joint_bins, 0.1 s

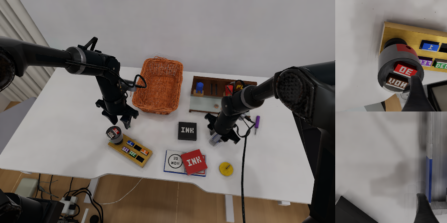R joints 19 129 -61 -2 23 61, 331 -197 39, 3 1 -100, -66 -75 -3, 33. L joints -23 116 -70 -5 54 -8, 296 159 141, -17 -1 -99, -26 -96 5, 43. Camera -1 -35 681, 55 6 -83, 10 -99 0

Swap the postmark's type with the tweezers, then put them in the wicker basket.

114 123 127 128 129 128 86 116 129 133 118 103 136 107
